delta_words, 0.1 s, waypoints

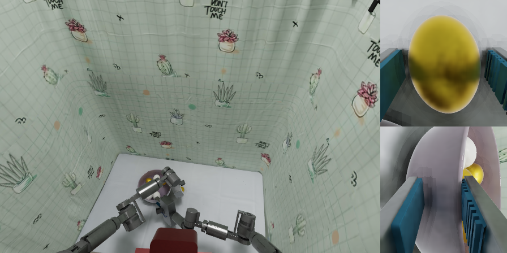R -182 1161 502, -61 46 64, -14 -86 49, 25. L -58 1196 587, 19 97 13, 39 4 -92, 57. Camera 1223, 1 72 69, 100 -1 0

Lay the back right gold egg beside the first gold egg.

R left 1 near 1 tipaway 0 close 5 L right 2 up 17 near 1 cw 1 close 1
